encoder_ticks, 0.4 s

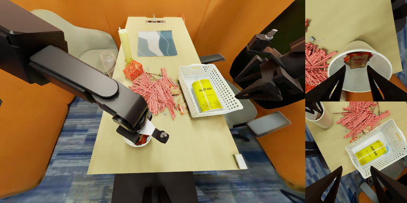R joints -103 78 102 -129 -92 15 67, 399 -245 220, 15 34 -93, 91 -42 0, 69. L joints 86 -23 -117 133 65 -6 -72, 318 71 75, 1 1 -100, -86 50 0, 52. Torso joints 120. Base. Camera 221 24 444, 51 -2 -86, -2 -100 1
873,2939,3212,578,997,2214,2809,69,3027,1785,713,3556,2786,1982,1227,52,120,0,0,2048

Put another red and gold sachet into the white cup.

873,2939,3212,578,997,2214,2809,68,3041,1777,733,3554,2823,1971,1224,53,120,0,0,2048
